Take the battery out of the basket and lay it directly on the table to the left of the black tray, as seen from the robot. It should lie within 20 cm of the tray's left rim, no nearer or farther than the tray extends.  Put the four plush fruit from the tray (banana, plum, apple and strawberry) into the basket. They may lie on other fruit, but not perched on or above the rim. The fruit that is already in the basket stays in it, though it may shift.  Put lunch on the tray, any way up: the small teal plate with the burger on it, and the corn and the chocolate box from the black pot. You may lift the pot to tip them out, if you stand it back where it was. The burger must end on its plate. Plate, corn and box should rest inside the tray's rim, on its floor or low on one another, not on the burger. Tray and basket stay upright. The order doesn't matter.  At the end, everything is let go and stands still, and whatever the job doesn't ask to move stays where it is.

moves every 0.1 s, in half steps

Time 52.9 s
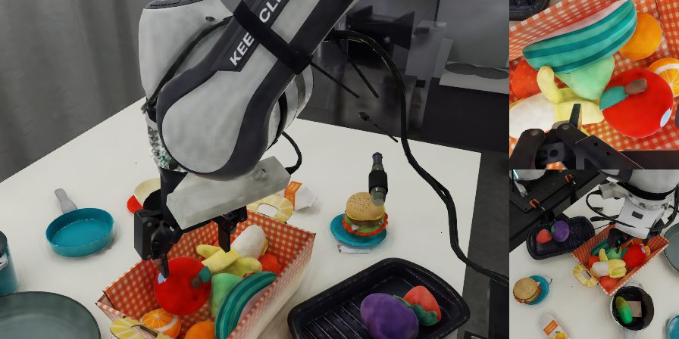C531 R485613374499600502419500442088e567475331

R614450477496474495500
R590472477495480497500
R585482478494480498500
R582486478496478500500
R588488480496478502500
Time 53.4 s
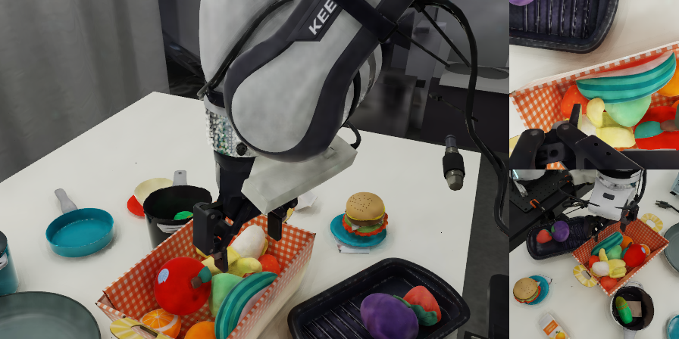C531 R503609372502600501426502432088e579467326

R567488483497482505500
R570488483497482505500
R574486483497480505500
R582486483497478505500
R565486487497482505500
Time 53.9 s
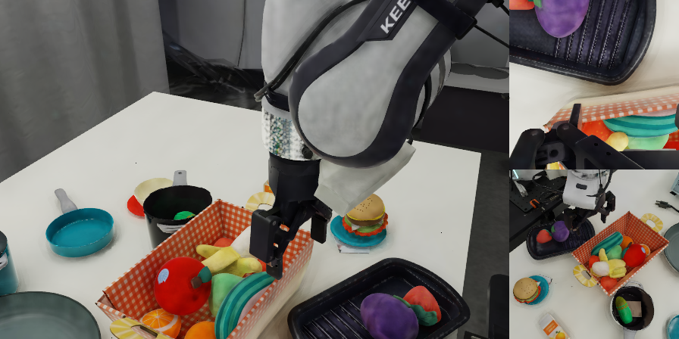C531 R519609369502600501434502425088e587463322

R569486489498482503500
R573486489498482503500
R582488490498480503500
R567488495498482506500
R564490496498484506500
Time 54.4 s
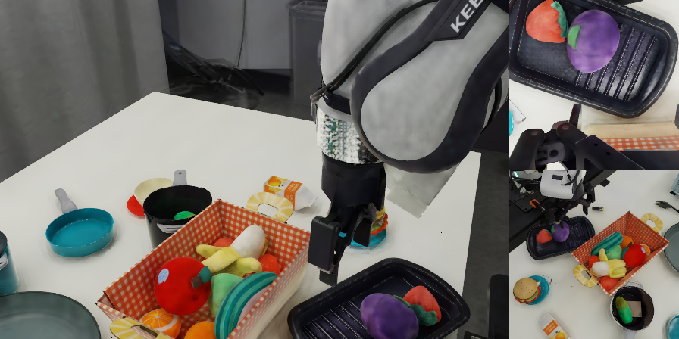C531 R534609367503600500442502418088e595460316

R559492497498484506500
R553492498500484504500
R547494501500486504500
R537492502500488504500
R525492506501490506500
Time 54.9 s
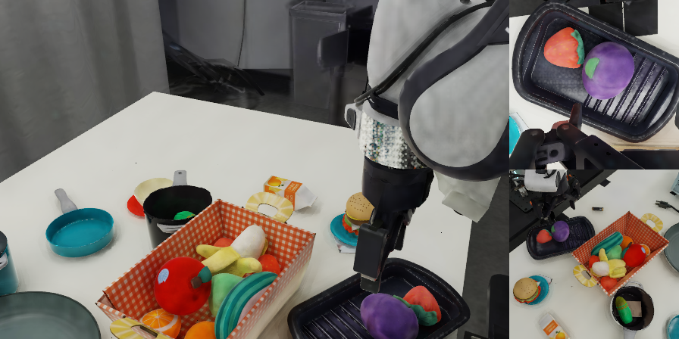C531 R544609365503600500449501414088e601459312

R516496508501492506500
R509500508500494504500
R508504510500494504500
R504506512500494504500
R504508512500494504500
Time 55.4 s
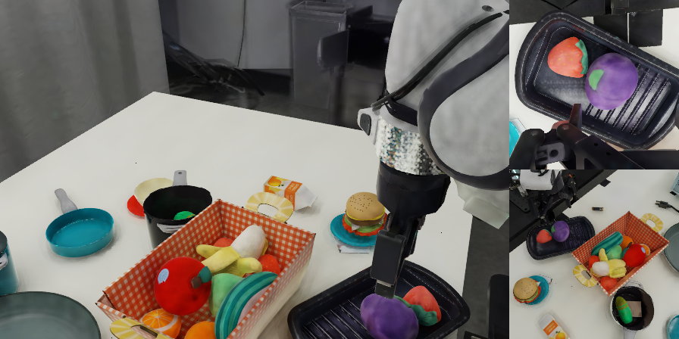C531 R548611364502600500451501413088e602458312

R503510514500494504500
R500506514
R495504516
R492502516
R490500515
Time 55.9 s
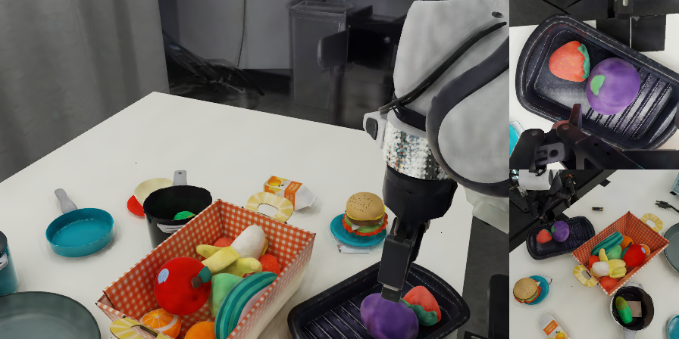C531 R549611364501600501452501412088e602458312

R490500515
R490500515
R490500515
R491502514
R491502511
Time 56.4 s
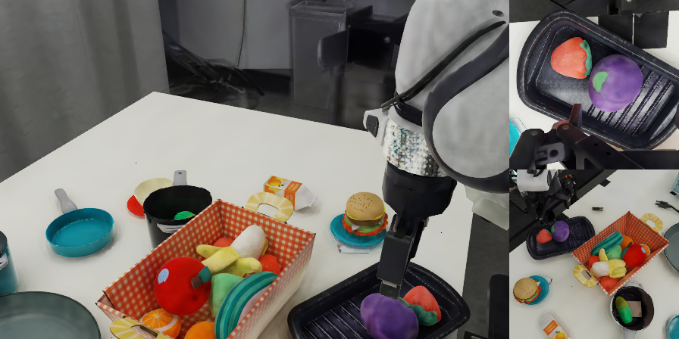C531 R549611365500600500453500412088e602458312

R493502507
R495502504
hold
hold
hold
